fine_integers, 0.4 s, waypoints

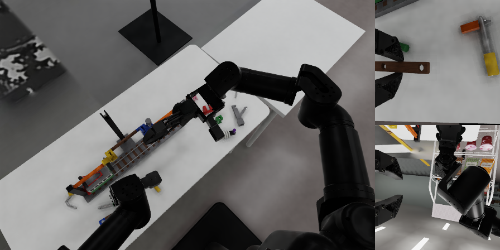R 498 -65 378, 12 99 -4, -10 5 99, 27. L 456 146 62, 3 25 -97, -97 25 3, 18. Camera 242 6 1053, 28 -27 -92, -69 -72 0
49804,-6526,37797,190,21611,20588,2657,45598,14584,6160,-18070,23321,2617,1769

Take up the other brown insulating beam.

49767,-6343,37295,-127,21965,20331,2767,45613,14587,6180,-18075,23303,2591,0
